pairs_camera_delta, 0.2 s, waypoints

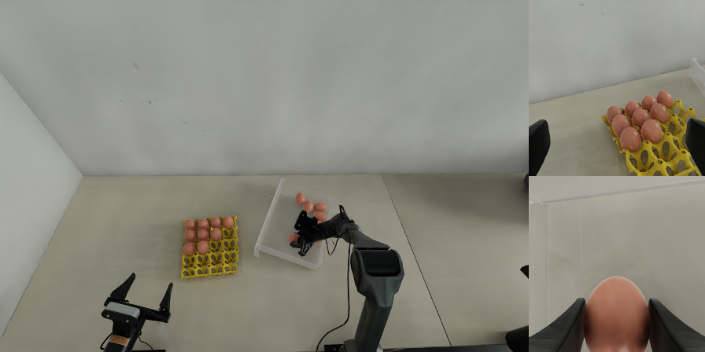R 118 239 996, -58 38 72, 40 -64 66, 42. L -309 294 720, 17 -68 71, 97 25 1, 99. Camera 968, 3 -63 -78

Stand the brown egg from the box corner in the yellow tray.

R: position x=-1 y=-26 z=-27 rotation rx=+0.9 ry=-0.5 rz=-1.8 grip=-5 | L: position x=+0 y=+0 z=+0 rotation rx=+0.0 ry=+0.1 rz=-0.1 grip=+1
